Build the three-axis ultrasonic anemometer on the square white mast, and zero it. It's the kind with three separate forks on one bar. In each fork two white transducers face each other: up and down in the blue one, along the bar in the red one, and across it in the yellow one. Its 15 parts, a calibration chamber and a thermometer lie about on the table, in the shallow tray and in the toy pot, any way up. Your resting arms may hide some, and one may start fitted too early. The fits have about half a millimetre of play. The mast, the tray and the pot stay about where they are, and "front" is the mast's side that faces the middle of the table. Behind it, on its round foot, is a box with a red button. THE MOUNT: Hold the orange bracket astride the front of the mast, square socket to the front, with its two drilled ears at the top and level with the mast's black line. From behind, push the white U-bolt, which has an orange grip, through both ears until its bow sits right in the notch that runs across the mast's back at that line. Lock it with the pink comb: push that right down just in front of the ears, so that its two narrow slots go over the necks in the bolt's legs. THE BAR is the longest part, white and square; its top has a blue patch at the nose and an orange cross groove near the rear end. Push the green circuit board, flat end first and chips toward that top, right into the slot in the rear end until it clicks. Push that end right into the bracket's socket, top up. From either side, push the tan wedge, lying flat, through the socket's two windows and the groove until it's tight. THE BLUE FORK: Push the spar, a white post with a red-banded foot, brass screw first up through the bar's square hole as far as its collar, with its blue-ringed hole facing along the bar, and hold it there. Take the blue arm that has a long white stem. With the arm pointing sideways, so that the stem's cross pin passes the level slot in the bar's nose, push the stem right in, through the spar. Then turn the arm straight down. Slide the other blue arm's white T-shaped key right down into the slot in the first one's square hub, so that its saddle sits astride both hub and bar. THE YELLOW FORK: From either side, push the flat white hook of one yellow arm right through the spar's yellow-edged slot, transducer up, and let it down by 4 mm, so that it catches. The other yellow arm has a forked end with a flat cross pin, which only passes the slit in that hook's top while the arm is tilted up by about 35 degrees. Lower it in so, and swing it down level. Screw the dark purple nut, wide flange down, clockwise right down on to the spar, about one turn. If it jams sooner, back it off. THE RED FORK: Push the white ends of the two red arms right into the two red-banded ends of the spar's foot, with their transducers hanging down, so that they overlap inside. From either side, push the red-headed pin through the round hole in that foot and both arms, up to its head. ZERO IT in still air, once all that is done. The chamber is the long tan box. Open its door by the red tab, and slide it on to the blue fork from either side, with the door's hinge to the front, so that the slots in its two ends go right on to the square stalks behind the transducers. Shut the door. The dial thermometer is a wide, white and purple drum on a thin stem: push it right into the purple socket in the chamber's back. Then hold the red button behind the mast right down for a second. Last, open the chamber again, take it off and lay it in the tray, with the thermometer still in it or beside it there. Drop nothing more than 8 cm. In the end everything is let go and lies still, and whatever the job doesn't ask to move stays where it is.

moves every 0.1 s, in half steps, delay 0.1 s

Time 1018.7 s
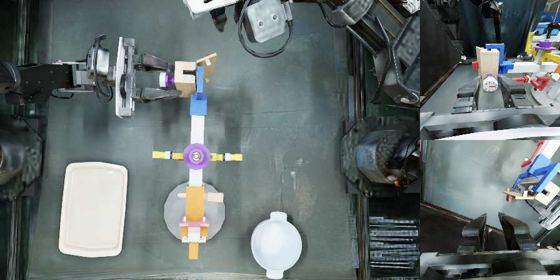C585 R516619314507599485410500457027 L495631291600499496496498400037

L484500503
L490500503
hold
hold
